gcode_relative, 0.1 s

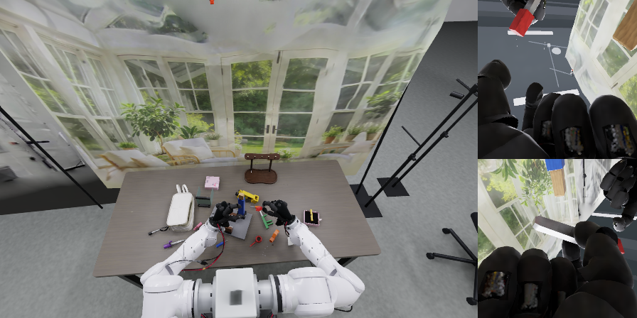R 411 -148 277, 10 99 -4, -69 4 -72, 5, tips -8 -143 201, 0 -147 190, -10 -118 108, 4 -116 106, 15 -113 97. L 380 -31 304, -19 -97 15, 62 0 78, 30, tips -18 138 198, -5 164 187, -8 128 111, 4 125 96, 20 119 86. Camera -103 -8 1268, 65 -3 -76, -5 -100 -1

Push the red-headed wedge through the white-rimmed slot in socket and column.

T1 G91 G1 X-0.4 Y2.5 Z0.9 A0.2 B-0.2 C0.7 S0.0
T2 G91 G1 X0.0 Y0.0 Z0.0 A0.0 B0.0 C0.0 S30.5
